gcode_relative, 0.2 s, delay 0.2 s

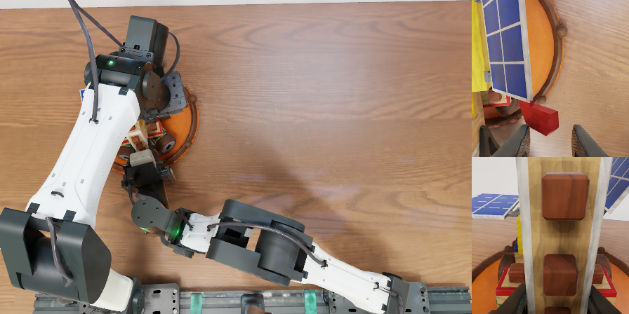R 320 235 95, 97 26 0, 26 -97 2, 34. L 375 164 190, 32 -10 -94, 19 -97 17, 28. Camera 23 33 887, 32 0 -95, -1 -100 0

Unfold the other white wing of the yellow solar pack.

T1 G91 G1 X0.0 Y0.0 Z0.0 A0.0 B0.0 C0.0 S33.0
T2 G91 G1 X2.2 Y-9.1 Z-14.7 A5.3 B1.2 C0.1 S26.7
